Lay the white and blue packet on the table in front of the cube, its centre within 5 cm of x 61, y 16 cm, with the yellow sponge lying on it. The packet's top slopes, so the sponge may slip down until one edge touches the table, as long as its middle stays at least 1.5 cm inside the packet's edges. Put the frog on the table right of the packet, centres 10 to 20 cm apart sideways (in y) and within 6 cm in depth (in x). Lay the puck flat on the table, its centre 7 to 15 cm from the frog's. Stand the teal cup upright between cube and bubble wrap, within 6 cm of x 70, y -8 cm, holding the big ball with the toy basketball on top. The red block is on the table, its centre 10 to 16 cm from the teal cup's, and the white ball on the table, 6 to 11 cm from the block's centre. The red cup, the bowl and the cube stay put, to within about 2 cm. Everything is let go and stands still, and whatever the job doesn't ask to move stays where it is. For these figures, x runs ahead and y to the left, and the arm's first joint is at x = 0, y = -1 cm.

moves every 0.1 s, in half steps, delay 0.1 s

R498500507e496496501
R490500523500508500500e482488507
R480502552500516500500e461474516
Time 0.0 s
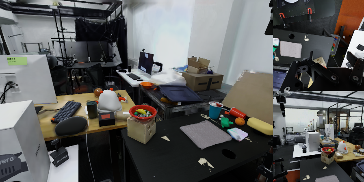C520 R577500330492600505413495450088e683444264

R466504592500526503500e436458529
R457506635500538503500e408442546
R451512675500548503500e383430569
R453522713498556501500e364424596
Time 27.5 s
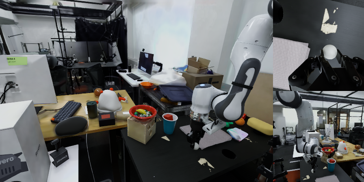C520 R581637399502600498415500448038e628475372

R477544513507502505490
R480540511507504505490
R483538508504504505490
R483538508504502505490
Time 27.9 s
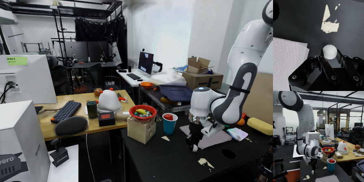C520 R580641400502600498415501448038e627479373

R483532508504502505490
R487526506504502505490
R490522500505502503490
R489518499505502503490
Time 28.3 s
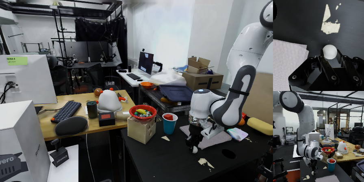C520 R581644399502600498414500448038e626481374

R489516499505502503521
R486514498504502505521
R487512500504502505521
R487512500504502505514
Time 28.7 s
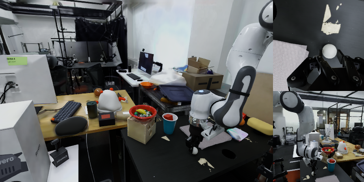C520 R581644399502600498414501448049e625481374

R488512502504502505505
R487512500
R487512500
R487514500
R489514499
R489514499
R489512499
R487512500
R487512500
R487512500
R487512500
R487512500
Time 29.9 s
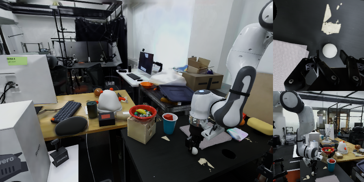C520 R581644399501600499414501448059e625481374

R489512499
R491510502
R494508505
R495504507
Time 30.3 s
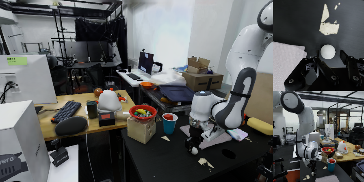C520 R580645398500600499414500449059e624482374

R496502508
R496502508
R496502508
R497502505
R497502505
R497502505
R497502505
R497502505
R497502505
R498504504
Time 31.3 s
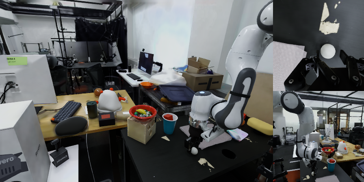C520 R579645399500600500414500449059e624482374

hold
hold
hold
hold
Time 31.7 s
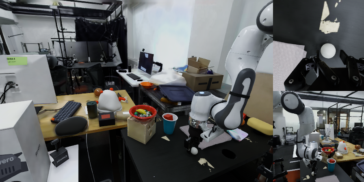C520 R579646399500600500414500449059e624482374

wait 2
R507474487
R516450475
R507406492
R500368516
R490370539500498497500
R492390550498496494500
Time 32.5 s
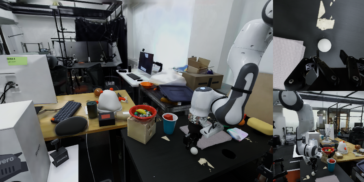C520 R576637401497600502414499450059e626477372

R493418549495494494500
R489440547493492495500
R476440566492490496500
R465430584492490496500
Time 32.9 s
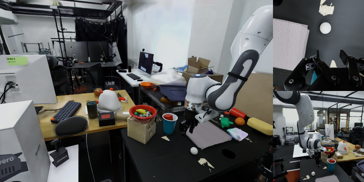C520 R572624412498600503414500449059e632470370

R462428590492490496500
R463434584492490496500
R465446572490490498500
R475466546489492499500
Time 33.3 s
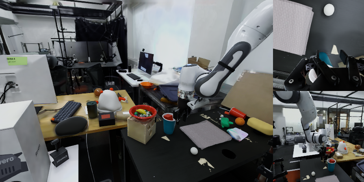C520 R566614426500600505415502447059e634470371

R474472544490492500500
R473472550490492500500
R468466559489492499500
R474472547487492500500
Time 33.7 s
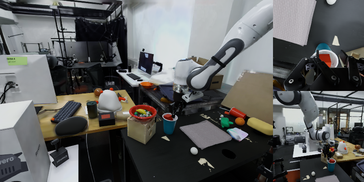C520 R562609435500600505416503445059e633472372

R468472549488492502500
R468476546488492502500
R467478545487490500500
R473484530487492500500
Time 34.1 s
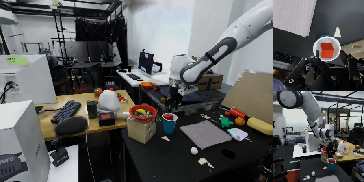C520 R559605444500600505417503444059e632476373

R480504514488492502500
R487522500488494502500
R494532492488494502500
R498532491490494500500
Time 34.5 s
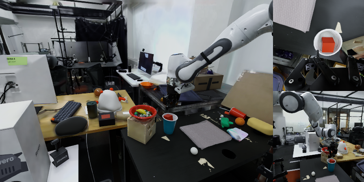C520 R556606449500600504417502444059e630480375

R498524494492494499500
R497518497492492499500
R497514497494492499500
R499514498494492499500
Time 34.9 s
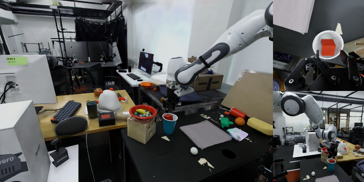C520 R556610448500600503417501444059e630483376

R500514497494492499500
R499510498494492499500
R499504498494494499500
R499500498494494499500
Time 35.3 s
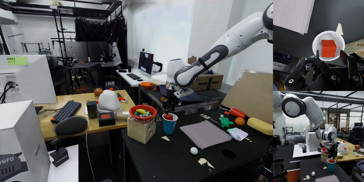C520 R556612448500600502417501444059e629485376

R500498497494494499500
R501496494494492499500
R501496494494492499500
R501496494494492499500
R501496494494494499500
R501496494494494499500
R501496494494494499500
R501496494494494499500
R502496493494494499500
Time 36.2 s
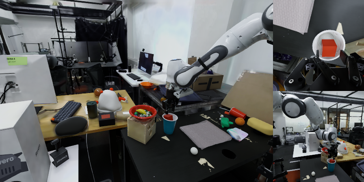C520 R556612449500600502418501443059e629486376

R501498492494494499500
R501498492494496499500
R501498492494498499500
R501498492494498499500
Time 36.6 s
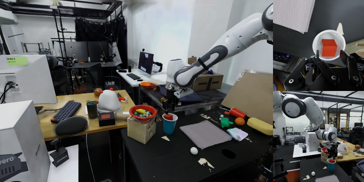C520 R556612449500600502418501442059e629486376

R501498492
R501498492
R501498492
R501498492
R501496494
R500496497
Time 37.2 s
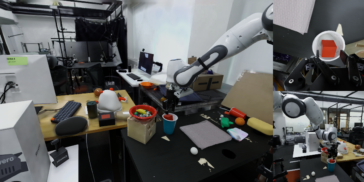C520 R556612448500600501419501442059e629486376

hold
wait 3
R499510498500502500500
R498520501500506500500
R497532503500508500500
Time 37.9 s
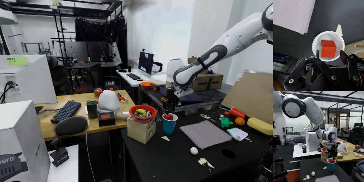C520 R556612448500600500419500441059e629486377

R498538504500510500500
R497542505501508502500
R495542507501508502500
R493540508504508502500
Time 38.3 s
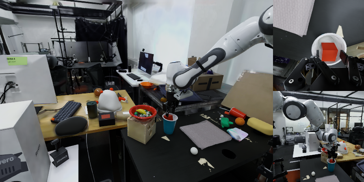C520 R557618447501600498418500442059e628490377

R493538511504508502500
R493528508505506503500
R495518507505506503500
R495510507505506503500
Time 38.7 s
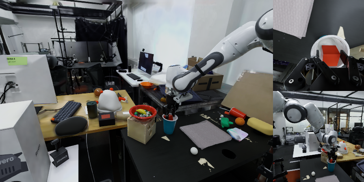C520 R557622447501600497418499443059e627492378

R495504509507506502500
R495504509507506502500
R495504509507506502500
R495504509507506502460
R495504509507506502460
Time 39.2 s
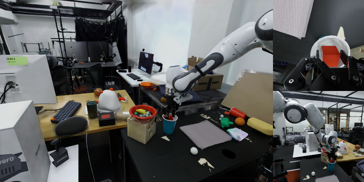C520 R557622447501600497418499443057e627493378

R495504507505504503460
R498502504504502502460
R501502502503502500460
R503502500502500499460
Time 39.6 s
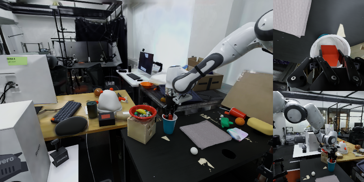C520 R556622448500600499417499445044e627493378

R503502497502500499460
R502502499
R503502500
R504502499
R504502499
R511498491
R518494481
R519484479
R522474477
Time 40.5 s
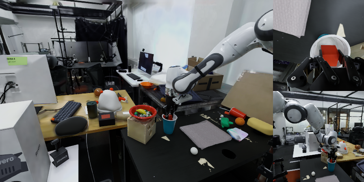C520 R556622448500600500416499445044e627492378

R524458478
R523446481
R522436482
R521434481
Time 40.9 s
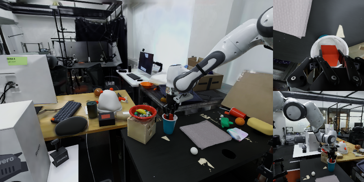C520 R556619447500600500416500445044e627489377

R521428478
R521426475
R520416476
R518406478
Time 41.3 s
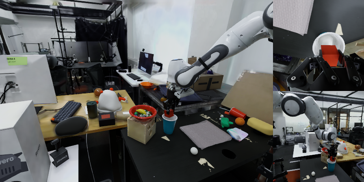C520 R557611448499600502417500445044e629483376

R518426475493500498490
R520448474493500498490
R520472471493498498490
R520486471493498498490
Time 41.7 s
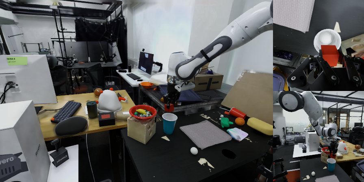C520 R556602449499600503416501445044e631478374

R519490472493498498490
R518488475493498498490
R517486476493498498490
R515486477493498498490
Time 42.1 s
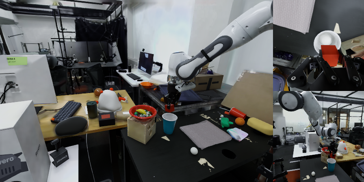C520 R557602448499600503416501445044e631477374

R515486477493498498490
R515486477493498498490
R515486477493498498490
R515486477493498498490
R515486480
R513488487
R509492492
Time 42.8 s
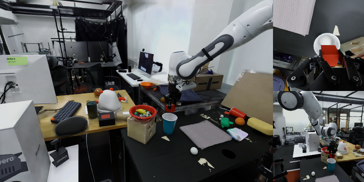C520 R558601446500600500416500446044e632477374

R505496493
R502498496
hold
hold
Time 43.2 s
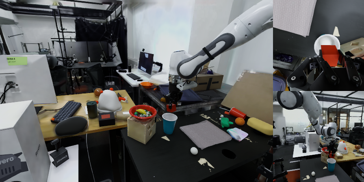C520 R559601445500600500416500446044e633475373

hold
R513520482504498502490
R525540464507498505490
R524540466509498505490
R533528455515500509490
R539510443520502509490
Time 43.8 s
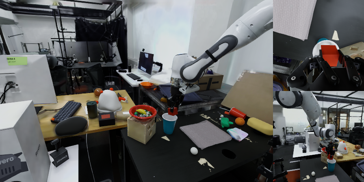C520 R561606440498600500417498444044e635473373

R541496439522502511490
R547488424524502511490
R549484417527502514490
R542482425524504511490
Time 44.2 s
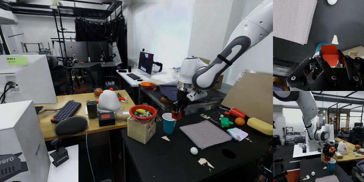C520 R567607431492599510417499444044e637466369

R538492426519504511490
R529500428515502509490
R514526445513502507490
R503550459509502505490
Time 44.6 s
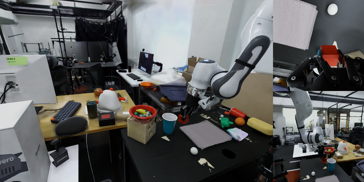C520 R573608421489598516417500445044e636460364

R491568479507500505490
R481580495504500505490
R475590504502500506490
R473598511502498506490
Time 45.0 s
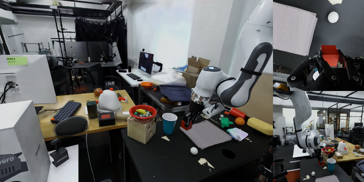C520 R576616416490598519416502445044e629462364

R473604514502498506490
R473606514502498506490
R473606511502498506490
R472606510503496507490
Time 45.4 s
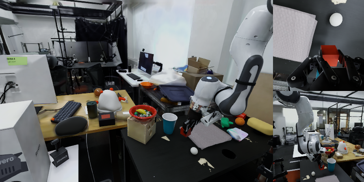C520 R576628417490598518416502446044e622471367

R475594504503496507490
R479582499502496506490
R483558495502496506490
R485536494502496506490
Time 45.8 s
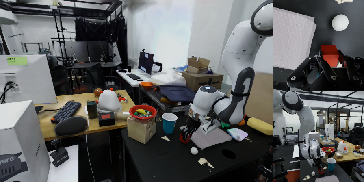C520 R576639416490598519416501446044e614481368

R485520497502496506523
R483514498501496504523
R482512499501496504523
R484512500501496504516
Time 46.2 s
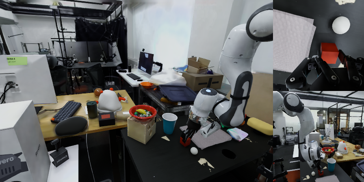C520 R576641416489598519416501446060e610483367

R483512498501496504507
R485512497
R485514497
R483514495
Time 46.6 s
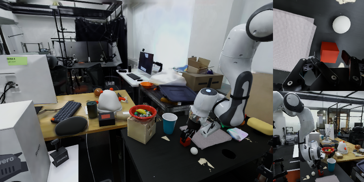C520 R576641416489597520416502446067e610483367

R483514495
R483514495
R483514495
R483514495
R488506489
R496498483
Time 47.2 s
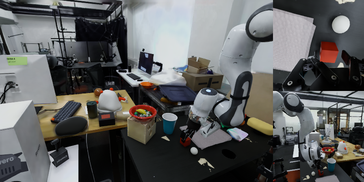C520 R576641416488597520416501446067e609484366

R503484482
R508472478
R516446469
R524422463
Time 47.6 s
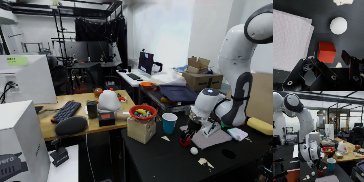C520 R576639414487597520417500445067e607482364

R529388469499500498512
R531362478499502498512
R524356501499502498509
R519358521
